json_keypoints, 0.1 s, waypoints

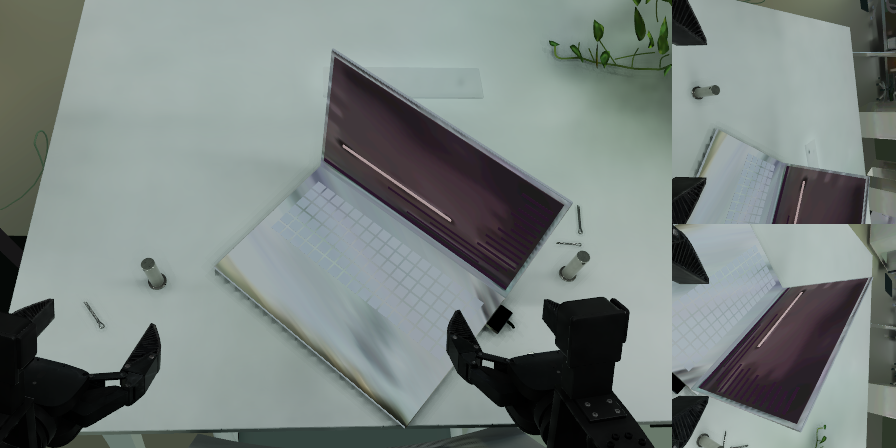R 379 -217 231, 81 10 -58, 12 -99 -1, 96. L 380 211 232, 83 -19 -52, -24 -97 -3, 108. Camera 145 -3 866, 47 -4 -88, -2 -100 4
{"right": {"points": [282.3, -229.3, 300.2, 372.2, -159.4, 231.1, 386.4, -274.4, 230.3]}, "left": {"points": [280.6, 234.1, 294.8, 364.5, 148.8, 230.2, 395.7, 272.8, 233.6]}}

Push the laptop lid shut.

{"right": {"points": [301.4, -237.6, 297.9, 394.1, -184.7, 229.0, 403.4, -267.3, 228.3]}, "left": {"points": [281.3, 231.5, 281.3, 357.1, 141.6, 215.9, 402.6, 254.1, 227.7]}}
